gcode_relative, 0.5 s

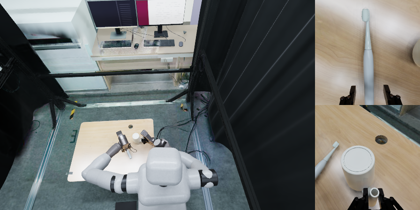R 449 154 95, 50 60 -62, 77 -64 0, 17. L 357 306 69, 9 4 -100, 44 -90 0, 52. Camera -128 26 1499, 56 -2 -83, -6 -100 -1

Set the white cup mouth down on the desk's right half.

T1 G91 G1 X0.6 Y1.2 Z-19.7 A0.0 B0.0 C0.0 S0.0
T2 G91 G1 X-3.3 Y-1.0 Z-37.9
